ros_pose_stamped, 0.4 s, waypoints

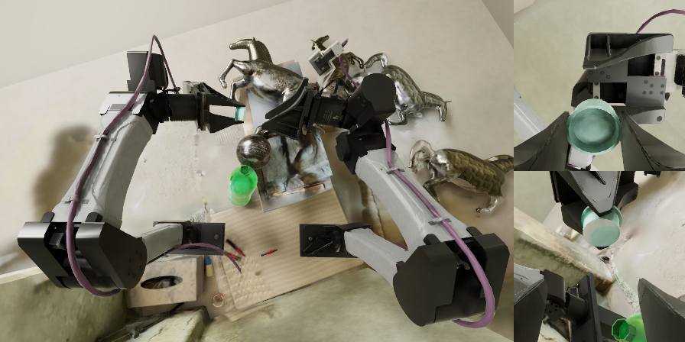R 277 -8 513, 17 98 0, 68 -12 -72, 63. L 296 64 503, 21 -90 -37, 71 -13 69, 34. Camera 73 10 962, 19 2 -98, 2 -100 -1
right_pose: {position: {x: 0.2774, y: -0.0078, z: 0.5132}, orientation: {x: -0.678, y: -0.208, z: -0.321, w: 0.628}}
right_gripper: {position: 0.0634}
left_pose: {position: {x: 0.2956, y: 0.0641, z: 0.5031}, orientation: {x: 0.738, y: 0.379, z: -0.139, w: 0.542}}
left_gripper: {position: 0.0342}

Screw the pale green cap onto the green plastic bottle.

right_pose: {position: {x: 0.2774, y: -0.0078, z: 0.5132}, orientation: {x: -0.678, y: -0.208, z: -0.322, w: 0.627}}
right_gripper: {position: 0.0622}
left_pose: {position: {x: 0.2916, y: 0.0624, z: 0.5084}, orientation: {x: 0.733, y: 0.377, z: -0.144, w: 0.548}}
left_gripper: {position: 0.0000}
